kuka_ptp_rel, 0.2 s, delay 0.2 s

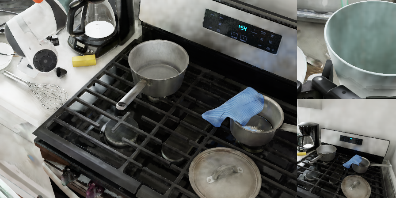R joints 13 13 0 -146 120 130 22, 478 247 71, 42 78 -46, 88 -48 -2, 87. Camera -151 -819 1008, 52 45 -73, 65 -76 0

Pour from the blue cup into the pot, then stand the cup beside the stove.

PTP_REL {A1 -0.19, A2 0.10, A3 0.20, A4 0.10, A5 -0.03, A6 0.04, A7 -0.03}
GRIP(87.8)
